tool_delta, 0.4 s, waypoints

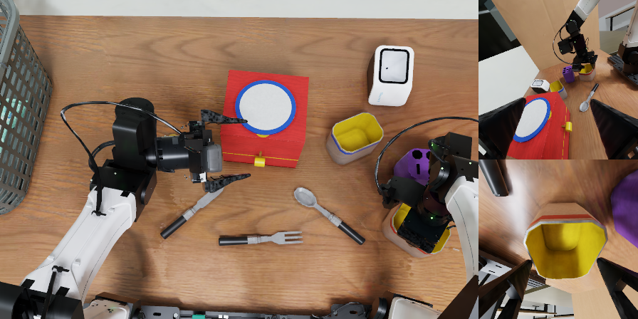R 365 811 158, 18 98 -12, 60 -1 80, 90. L -3 644 260, 98 15 13, 6 40 -91, 91. Camera 893, -1 94 35, 100 1 0

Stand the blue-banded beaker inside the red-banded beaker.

R566539434492506463501 L500500500501500500501
